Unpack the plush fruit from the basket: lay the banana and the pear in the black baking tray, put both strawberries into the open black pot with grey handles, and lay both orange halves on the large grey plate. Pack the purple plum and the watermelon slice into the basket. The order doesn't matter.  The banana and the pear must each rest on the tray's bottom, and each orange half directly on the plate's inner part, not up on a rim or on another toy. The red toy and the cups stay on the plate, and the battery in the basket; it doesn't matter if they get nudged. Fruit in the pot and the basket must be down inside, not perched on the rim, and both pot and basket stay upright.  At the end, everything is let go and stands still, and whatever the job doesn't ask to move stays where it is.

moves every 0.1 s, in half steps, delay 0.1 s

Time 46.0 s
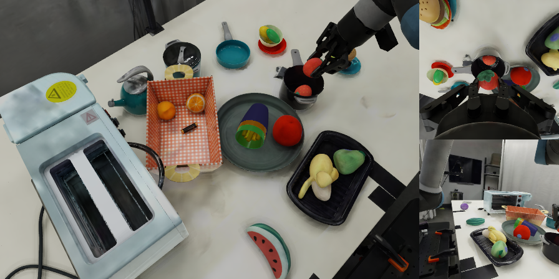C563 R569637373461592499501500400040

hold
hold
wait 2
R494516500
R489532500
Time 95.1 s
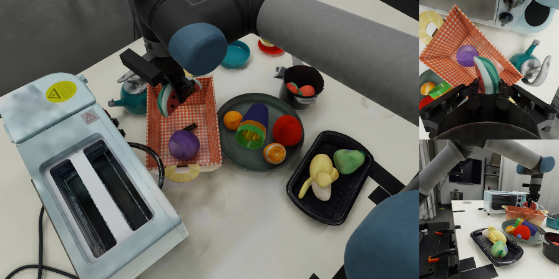C563 R479638351500600500424500565041

R499590502
R500598500
R502588501
R502566501
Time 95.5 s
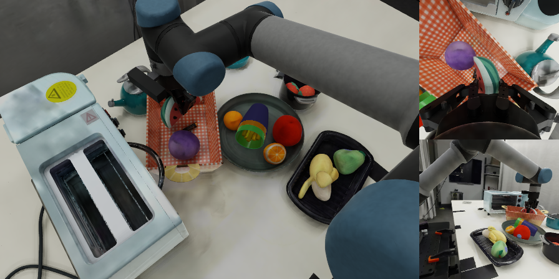C563 R478653351499600500424499565041

R500550500
R501536498
R501534498
R501522498
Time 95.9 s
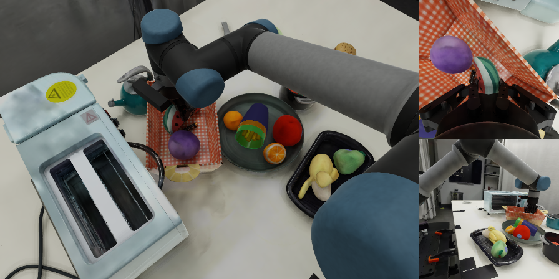C563 R479661351499600500424499565041

R501512498
R501504498
R501504498
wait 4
R500502500501498498525
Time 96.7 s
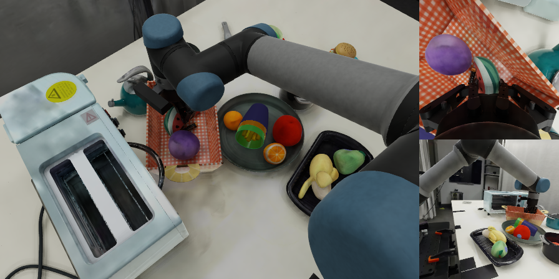C563 R479663351500600500424500565041

R500500500501498498525
R500500500500498500525
R499498497500500500518
hold
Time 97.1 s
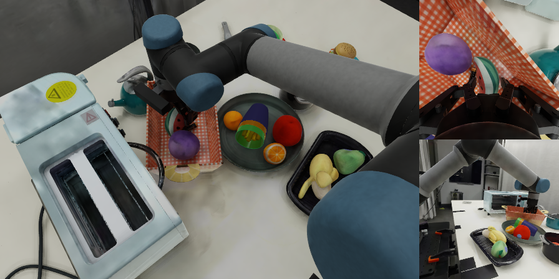C563 R479663351500600500423500564064

hold
hold
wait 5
R497486501
R497474501
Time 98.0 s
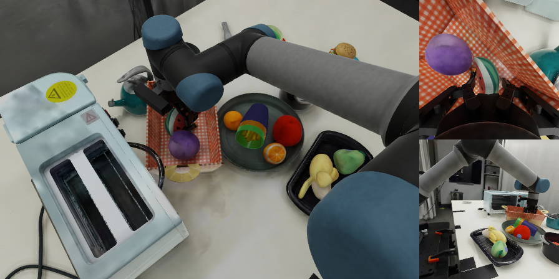C563 R479663351500600500423500564066

R497448501
R500430500
R500398500
R500378500
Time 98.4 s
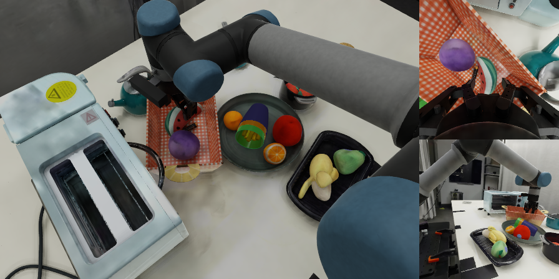C563 R479653351501600500423500564066

R500374500
R500386500
R500418500
R497442501
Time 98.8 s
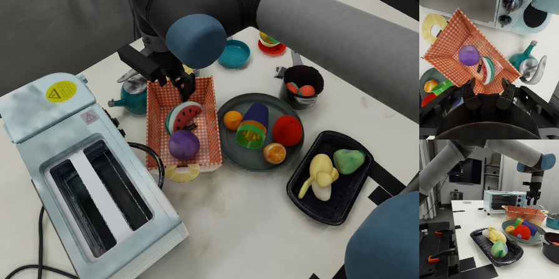C563 R479632351500600500423500564066

R500474500
R500488500
hold
hold
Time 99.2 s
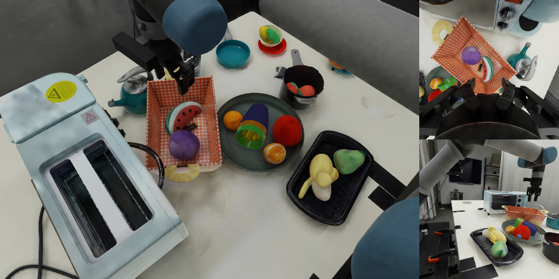C563 R479627351500600500423500564066

hold
hold
hold
hold
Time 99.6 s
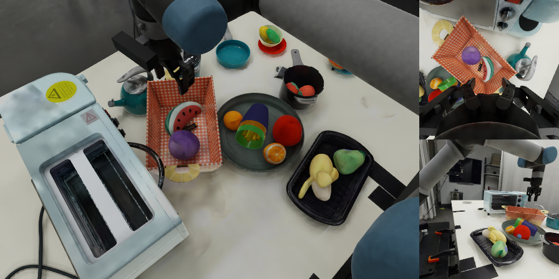C563 R479627351500600500423500564066

hold
hold
hold
hold
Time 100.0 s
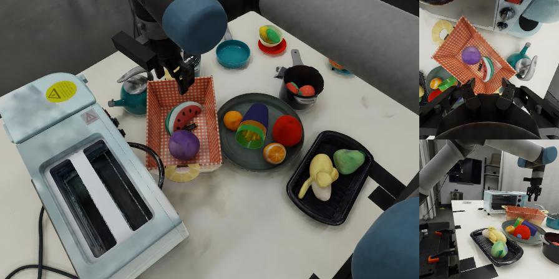C563 R479627351500600500423500564066

hold
hold
hold
hold
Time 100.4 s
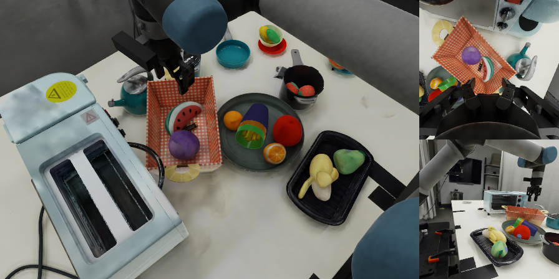C563 R479627351500600500423500564066

done
